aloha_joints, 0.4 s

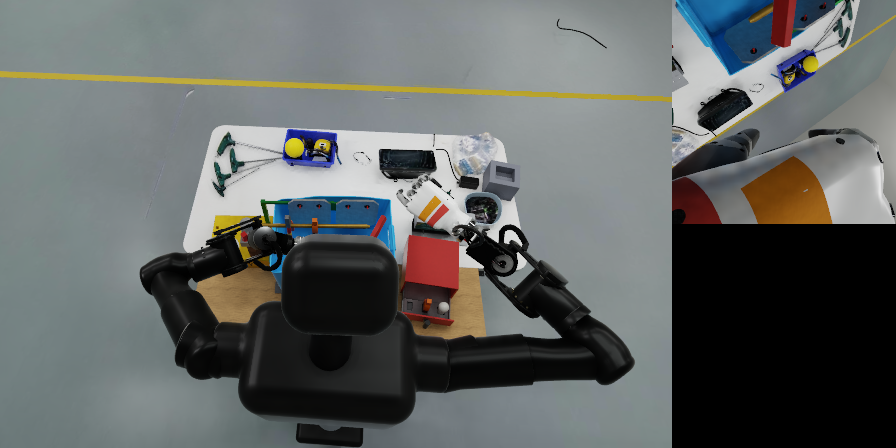R joints 67 -85 22 121 -125 -26 3, 387 -164 471, 58 40 -71, 13 81 57, 41, tips -41 122 186, -42 182 202, -47 126 145, -65 132 133, -87 137 128. L joints -53 31 -31 -106 -35 16 36, 287 -70 377, 10 -90 43, 19 -41 -89, 17, tips 36 110 196, 39 164 208, 41 119 149, 61 124 139, 84 127 136. Camera -169 -10 1284, 50 2 -87, 6 -100 2
[-0.925, 0.535, -0.542, -1.855, -0.603, 0.287, 0.626, 0.17, 0.036, 0.110, 0.196, 0.039, 0.164, 0.208, 0.041, 0.119, 0.149, 0.061, 0.124, 0.139, 0.084, 0.127, 0.136, 1.175, -1.482, 0.387, 2.109, -2.186, -0.455, 0.057, 0.43, -0.041, 0.122, 0.186, -0.042, 0.182, 0.202, -0.047, 0.126, 0.145, -0.065, 0.132, 0.133, -0.087, 0.137, 0.128]

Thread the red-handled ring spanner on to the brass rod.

[-1.068, 0.366, -0.542, -1.646, -0.800, 0.415, 0.633, 0.00, 0.036, 0.110, 0.196, 0.039, 0.164, 0.208, 0.041, 0.119, 0.149, 0.061, 0.124, 0.139, 0.084, 0.127, 0.136, 1.175, -1.482, 0.387, 2.109, -2.186, -0.455, 0.057, 0.51, -0.041, 0.122, 0.186, -0.042, 0.182, 0.202, -0.047, 0.126, 0.145, -0.065, 0.132, 0.133, -0.087, 0.137, 0.128]
